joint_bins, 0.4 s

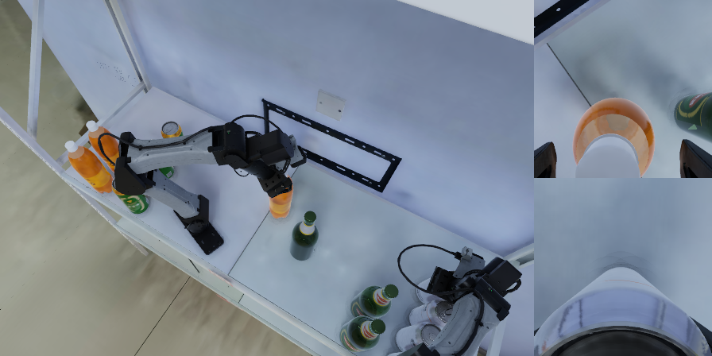R joints -1 100 79 -48 -10 -24, 404 -290 121, 36 16 -92, 41 -91 0, 67. L joints -35 66 73 -68 -10 -18, 233 183 235, 49 -13 -86, -25 -97 0, 75. Camera -83 -144 1029, 31 38 -87, 78 -63 0

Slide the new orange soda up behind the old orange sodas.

129 127 120 127 131 129 68 130 131 125 125 128 128 56
